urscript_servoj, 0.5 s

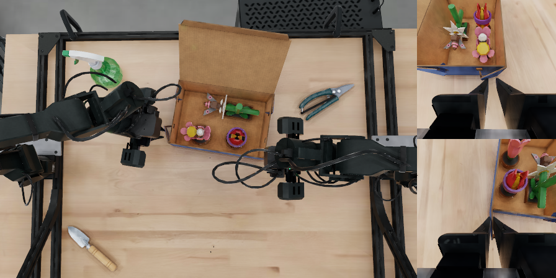R joints -5 82 43 -24 -1 -4, 21 -145 80, 1 44 -90, 100 -1 1, 3. L joints 25 85 41 -17 19 28, 86 140 79, -10 -57 -82, -99 15 3, 13. Camera -1 -3 847, 9 2 -100, 0 -100 -2
servoj([-0.0799, 1.4373, 0.7467, -0.4248, -0.0219, -0.0623]) # right
rq_move(247) # right
servoj([0.4374, 1.4807, 0.7138, -0.2904, 0.3302, 0.4829]) # left
rq_move(214) # left

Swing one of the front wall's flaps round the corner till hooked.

rq_move(255) # right
servoj([0.4225, 1.5501, 0.7758, -0.2797, 0.3214, 0.4732]) # left
rq_move(215) # left
